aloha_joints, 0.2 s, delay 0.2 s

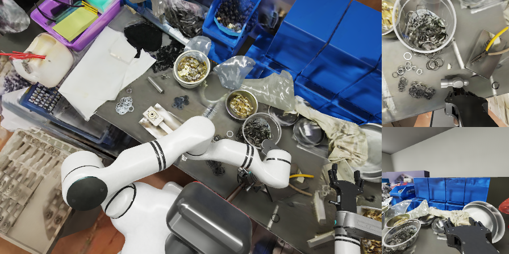R joints -11 121 -56 -105 -102 -59 117, 420 -332 194, 93 24 -26, 26 -97 3, 64. L joints -99 -126 122 41 107 85 -240, 237 -110 48, -10 -4 -99, -20 -98 5, 21. Camera 102 46 933, 22 15 -96, 55 -83 0
[-1.736, -2.199, 2.136, 0.711, 1.874, 1.486, -4.196, 0.32, -0.184, 2.105, -0.980, -1.825, -1.782, -1.030, 2.044, 1.00]

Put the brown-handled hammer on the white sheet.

[-1.418, -1.884, 2.219, 1.303, 1.832, 1.661, -4.127, 0.07, -0.184, 2.105, -0.980, -1.825, -1.782, -1.030, 2.044, 1.00]
